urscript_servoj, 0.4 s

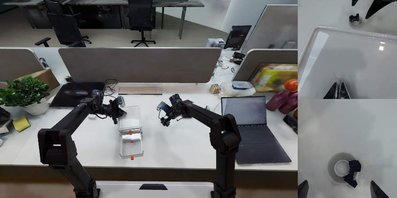R joints 24 117 88 -35 -14 -27, 429 -70 60, 27 40 -88, 81 -58 -2, 71. L joints -1 97 76 -43 47 59, 389 182 168, 28 -74 -61, -94 -35 -1, 0. Camera -95 22 819, 68 2 -73, 2 -100 -1
servoj([0.4215, 2.0439, 1.5390, -0.6054, -0.2444, -0.4683]) # right
rq_move(49) # right
servoj([-0.0088, 1.6855, 1.3320, -0.7488, 0.8120, 1.0246]) # left
rq_move(255) # left

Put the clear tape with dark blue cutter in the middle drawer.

servoj([0.4320, 2.1474, 1.5213, -0.4747, -0.2382, -0.4590]) # right
rq_move(46) # right
servoj([-0.0102, 1.6969, 1.3260, -0.7672, 0.7843, 1.0255]) # left
